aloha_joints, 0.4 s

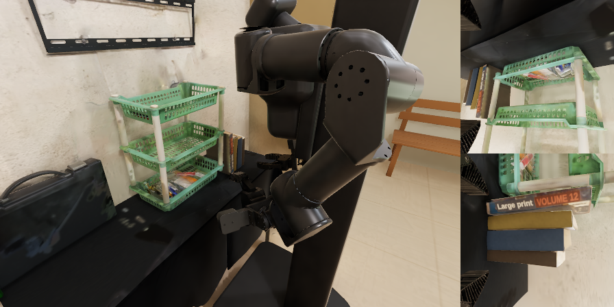R joints 26 -37 54 -73 -8 -59 -54, 185 -227 101, 98 2 -21, 2 -100 -1, 93. L joints 90 23 11 -123 90 10 -41, 55 223 214, 83 -44 -35, 31 -17 94, 105. Camera -294 745 680, 51 -73 -45, -82 -57 0
[1.566, 0.396, 0.194, -2.150, 1.571, 0.175, -0.718, 1.00, 0.460, -0.651, 0.940, -1.275, -0.138, -1.022, -0.937, 0.88]

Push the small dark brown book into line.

[1.566, 0.396, 0.194, -2.150, 1.571, 0.175, -0.718, 1.00, 0.470, -0.650, 0.934, -1.289, -0.128, -1.014, -0.951, 1.00]
